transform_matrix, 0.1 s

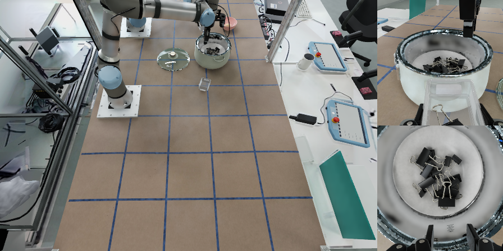R 539 -12 175, -7 5 -100, -6 -100 -4, 44. L 532 195 148, 27 -85 -46, -95 -30 0, 64. Camera 429 -1113 1015, 0 48 -88, 100 0 0
right matrix: 0.996 -0.058 -0.069 0.539 -0.055 -0.997 0.046 -0.012 -0.072 -0.042 -0.997 0.175; gripper: 0.044
left matrix: 0.136 -0.954 0.267 0.532 -0.434 -0.299 -0.850 0.195 0.890 0.000 -0.455 0.148; gripper: 0.064

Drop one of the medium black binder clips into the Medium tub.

right matrix: 0.996 -0.061 -0.063 0.539 -0.059 -0.998 0.038 -0.011 -0.065 -0.034 -0.997 0.170
left matrix: 0.137 -0.954 0.268 0.532 -0.433 -0.301 -0.850 0.195 0.891 0.000 -0.454 0.147; gripper: 0.024
